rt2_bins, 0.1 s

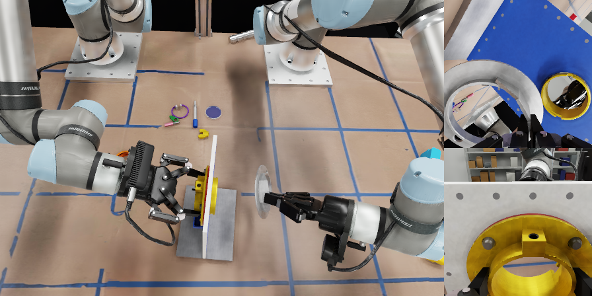R 633 7 220, 9 93 -35, 100 -10 0, 83. L 633 158 203, -36 -89 -28, 57 -45 69, 5. Camera 850 11 814, -49 6 -87, 2 100 6

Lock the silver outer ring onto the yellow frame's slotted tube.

0 128 128 128 128 128 128 133 130 122 133 117 127 129 255
